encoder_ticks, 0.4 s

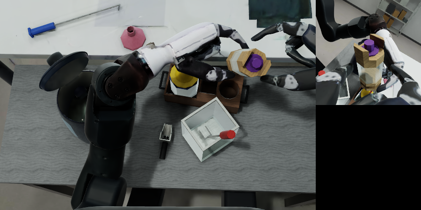R joints -36 -56 29 -21 43 6 6, 413 -113 274, -15 95 -29, 87 27 42, 57, tips -1 92 169, -5 166 181, -10 98 117, -31 99 119, -48 100 120. L joints -41 -4 -3 -6 29 17 -56, 437 -80 215, -32 -82 -48, 82 -49 30, 41, tips -8 106 159, -6 171 167, 8 110 110, 33 113 109, 41 115 111. Camera 148 -3 849, 31 9 -95, 5 -100 -8
1639,1410,2374,1814,2538,2116,2121,57,-1,92,169,-5,166,181,-10,98,117,-31,99,119,-48,100,120,1578,2008,2015,1982,2380,2238,1412,41,-8,106,159,-6,171,167,8,110,110,33,113,109,41,115,111

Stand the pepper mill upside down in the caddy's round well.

1633,1431,2392,1813,2516,2113,2109,63,-1,92,169,-4,166,181,-10,98,117,-31,99,119,-48,100,120,1578,2008,2015,1982,2380,2238,1412,0,-8,106,159,-6,171,167,8,110,110,33,113,109,41,115,111
